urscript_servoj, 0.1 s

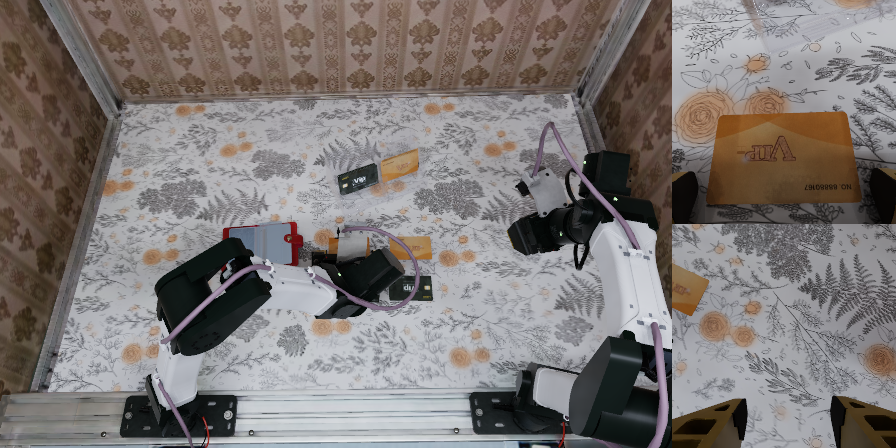R joints -14 71 57 -52 -20 -34, 282 -319 152, 45 23 -87, 42 -91 -2, 45. L joints -60 114 58 -3 -43 -47, 302 1 18, 78 1 -63, -1 -100 -3, 93. Camera -162 -1 947, 50 3 -86, 0 -100 -3
servoj([-0.2412, 1.2355, 0.9947, -0.9131, -0.3430, -0.5930]) # right
rq_move(133) # right
servoj([-1.0545, 1.9884, 1.0178, -0.0584, -0.7591, -0.8118]) # left
rq_move(2) # left

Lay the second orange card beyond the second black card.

servoj([-0.2435, 1.2354, 0.9947, -0.9042, -0.3437, -0.5947]) # right
rq_move(130) # right
servoj([-1.0548, 1.9808, 1.0179, -0.0511, -0.7584, -0.8127]) # left
rq_move(0) # left
